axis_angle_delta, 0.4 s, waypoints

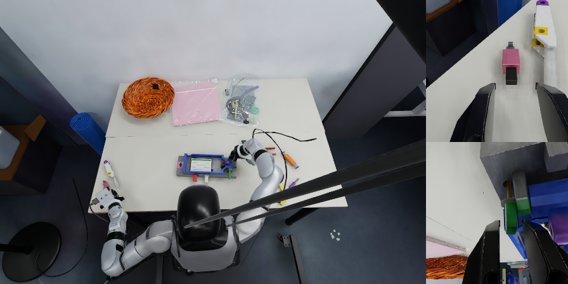R 358 -128 78, 18 49 -86, -94 35 0, 16. L 214 441 58, 73 53 -42, 59 -81 0, 30. Camera -104 -33 1046, 49 -1 -87, -5 -100 -2

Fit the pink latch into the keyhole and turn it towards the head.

right position: 0.2 0.2 0.3; rotation: 0.66 -0.44 0.61 0.9; gripper: 1.5
left position: 0.0 0.0 0.0; rotation: -0.89 0.05 0.45 0.1; gripper: 3.1
